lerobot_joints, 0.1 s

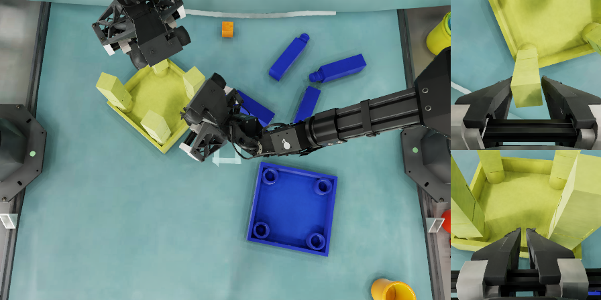R joints 2 32 18 69 -30 -46, 83 80 39, 45 70 -55, 84 -54 0, 4. L joints 32 8 17 0 64 91, 199 146 113, 0 -1 -100, -51 86 -1, 32. Camera -131 7 668, 21 -1 -98, 0 -100 1
{"right_j1.pos": 1.6, "right_j2.pos": 31.9, "right_j3.pos": 18.4, "right_j4.pos": 69.2, "right_j5.pos": -29.8, "right_j6.pos": -45.7, "right_grip.pos": 7, "left_j1.pos": 31.9, "left_j2.pos": 8.3, "left_j3.pos": 16.9, "left_j4.pos": -0.2, "left_j5.pos": 64.0, "left_j6.pos": 90.9, "left_grip.pos": 47}

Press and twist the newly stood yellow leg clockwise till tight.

{"right_j1.pos": 1.4, "right_j2.pos": 32.4, "right_j3.pos": 18.8, "right_j4.pos": 69.9, "right_j5.pos": -29.6, "right_j6.pos": -46.4, "right_grip.pos": 7, "left_j1.pos": 31.8, "left_j2.pos": 9.3, "left_j3.pos": 17.7, "left_j4.pos": 0.2, "left_j5.pos": 64.3, "left_j6.pos": 93.0, "left_grip.pos": 29}
